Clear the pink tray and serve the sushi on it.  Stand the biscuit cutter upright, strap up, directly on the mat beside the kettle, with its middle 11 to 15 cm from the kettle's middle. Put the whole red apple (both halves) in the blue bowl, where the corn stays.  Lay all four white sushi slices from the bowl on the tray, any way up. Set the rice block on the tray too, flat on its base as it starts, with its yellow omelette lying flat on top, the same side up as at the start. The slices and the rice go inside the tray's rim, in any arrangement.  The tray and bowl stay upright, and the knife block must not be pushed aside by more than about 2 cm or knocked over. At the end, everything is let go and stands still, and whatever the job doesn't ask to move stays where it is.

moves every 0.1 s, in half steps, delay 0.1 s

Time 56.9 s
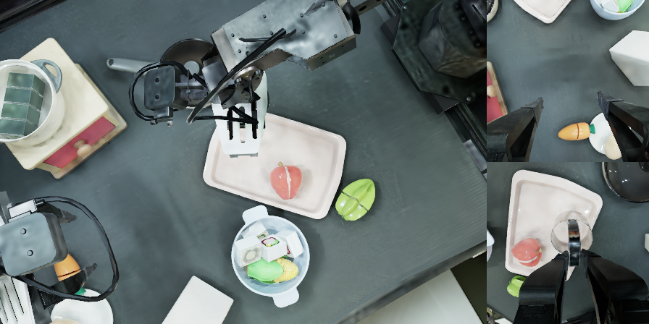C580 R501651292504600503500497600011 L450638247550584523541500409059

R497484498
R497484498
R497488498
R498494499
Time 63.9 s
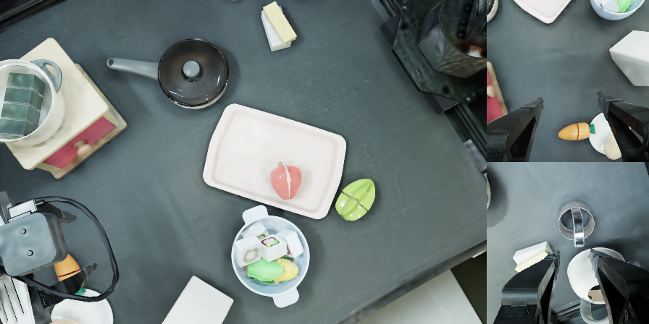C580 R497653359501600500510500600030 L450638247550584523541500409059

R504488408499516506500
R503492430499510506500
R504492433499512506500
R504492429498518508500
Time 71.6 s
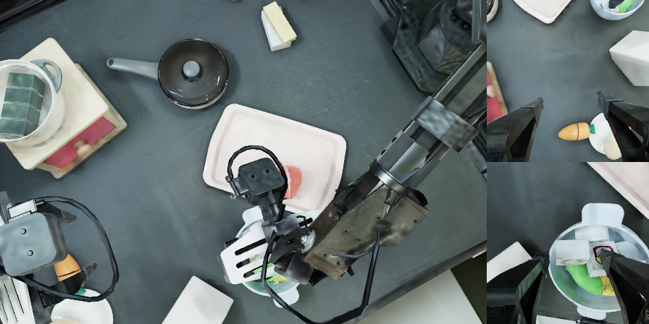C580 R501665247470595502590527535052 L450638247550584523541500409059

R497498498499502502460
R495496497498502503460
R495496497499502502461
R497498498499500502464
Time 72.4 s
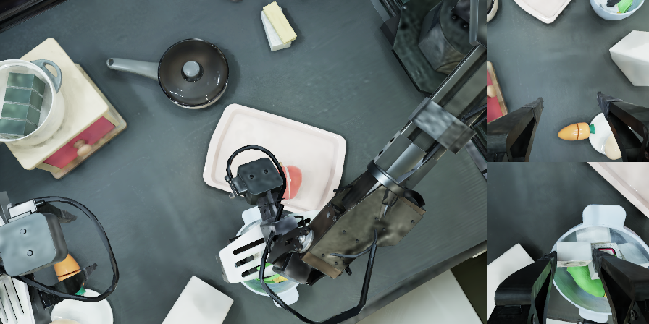C580 R500666247470595502590528534036 L450638247550584523541500409059

R504428493495500504490
R508416491493500505490
R512434495496498502490
R516450495500496500490
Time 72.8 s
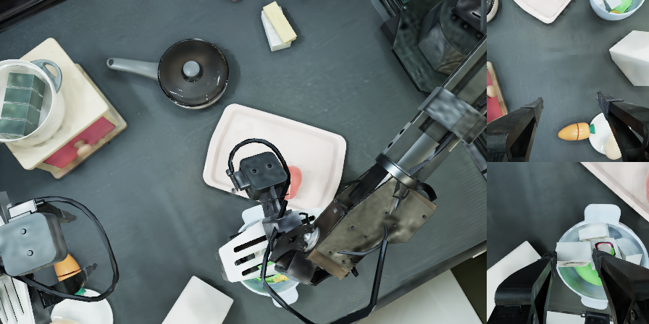C580 R501659248469595503590528532036 L450638247550584523541500409059

R513466494
R508470491
R504474489
R502474488495498502490
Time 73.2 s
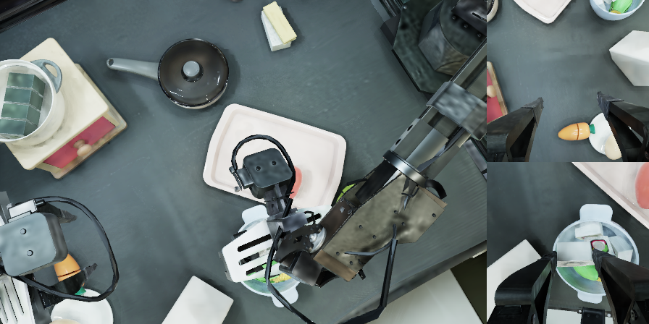C580 R502657249471595505591526533036 L450638247550584523541500409059

R502474488495498502490
R502476488495496504490
R502482492
R501488494
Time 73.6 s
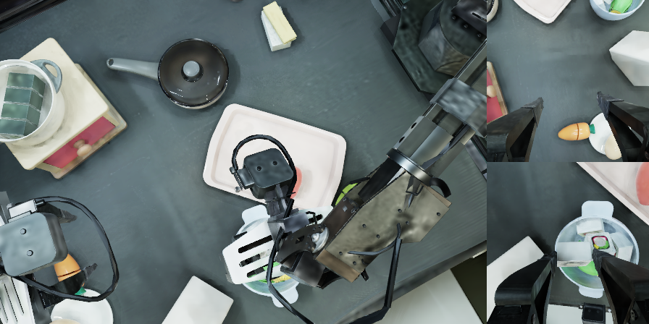C580 R502654248470595503590527533036 L450638247550584523541500409059

R501496498
hold
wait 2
R501496507494508494490
R498490512489514491490
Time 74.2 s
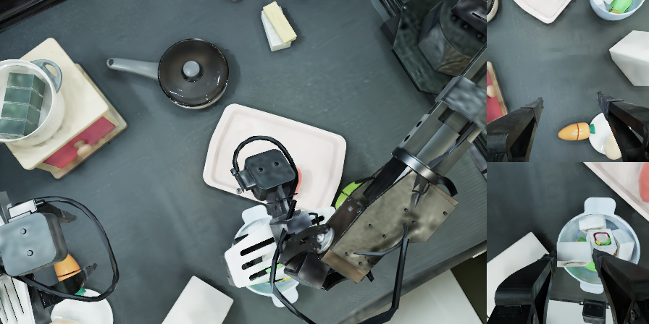C580 R503653247470595501590528533036 L450638247550584523541500409059

R491488541482524487490
R483488566478530483490
R481498586478530483490
R483506591481528485490
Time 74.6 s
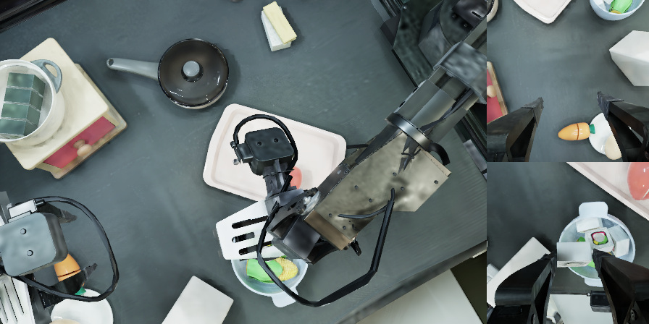C580 R501650253476597494595525520036 L450638247550584523541500409059

R489510576485522487490
R493518574482524483490
R493528577480528479490
R494548575479534476490
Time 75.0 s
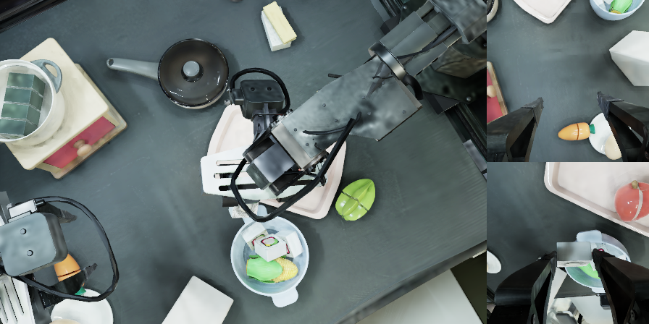C580 R499652268484598485599517502036 L450638247550584523541500409059

R497564570479536476490
R501550542485524482490
R503556531485522482490
R503570531481526480490
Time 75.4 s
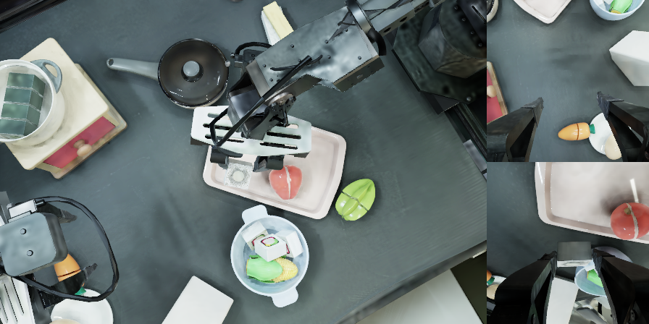C580 R498657276489597477599508487036 L450638247550584523541500409059

R505564528487522483490
R503566527488520484490
R508568518488518484490
R508570518488518484490
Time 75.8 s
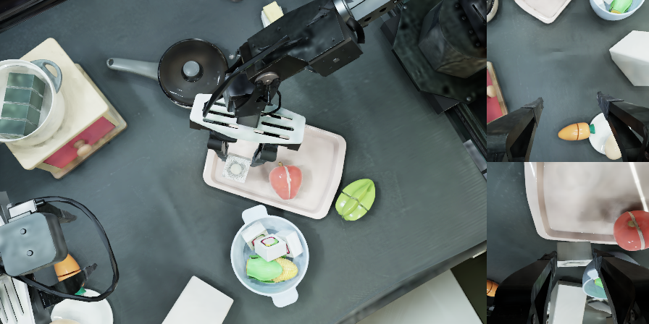C580 R497664279491595469597501476036 L450638247550584523541500409059

R508558518494516487490
R509552512497510489490
R509550508500506491490
R511550509500504491490
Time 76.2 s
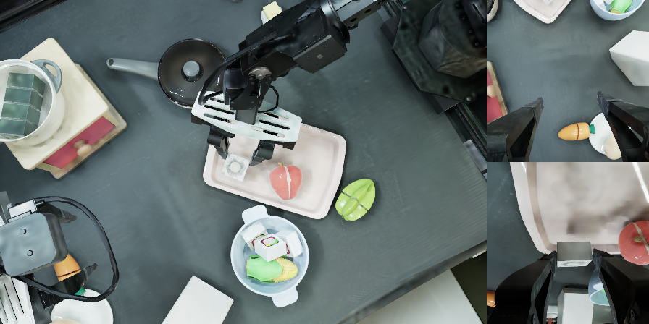C580 R497670281492593465596497471036 L450638247550584523541500409059

R512546507500504491490
R511536509500504491490
R511530509500504491490
R503520506500504496490
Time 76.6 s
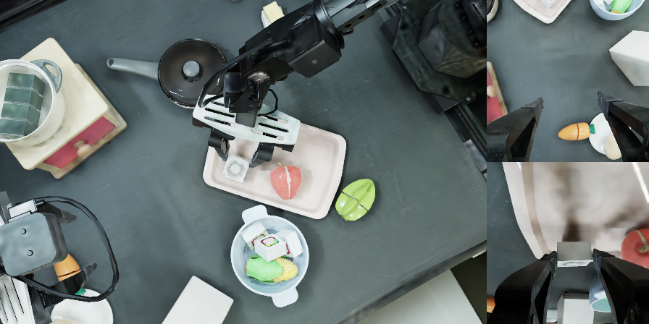C580 R497673281492593465596497471036 L450638247550584523541500409059

R496512502499504497490
R495510502
R497512505
R497512505
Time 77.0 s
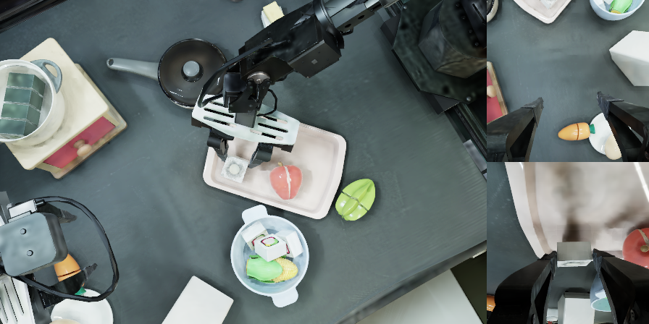C580 R496673281491593465596498471036 L450638247550584523541500409059

R500514504
R500514504
R500514504
R502514504
R501510503
R502506501
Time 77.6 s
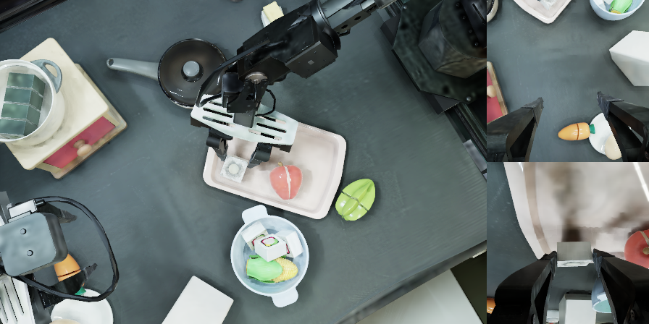C580 R496674281492593465595497470036 L450638247550584523541500409059

hold
hold
hold
R500500500500500500514
R502502501500500500510
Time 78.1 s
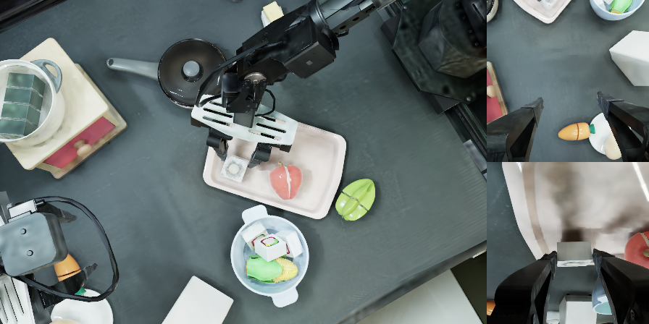C580 R496674281493593465595496470036 L450638247550584523541500409059

R500500500499500502509
hold
hold
hold
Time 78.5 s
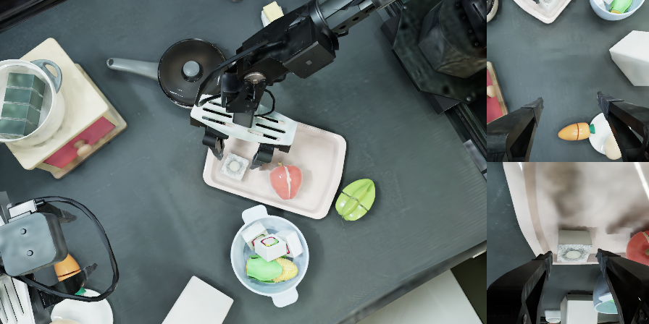C580 R496674281492593464595496469046 L450638247550584523541500409059

R502468505501500503500
R500434509500500504500
R501422498503492506500
R502430485508484507500
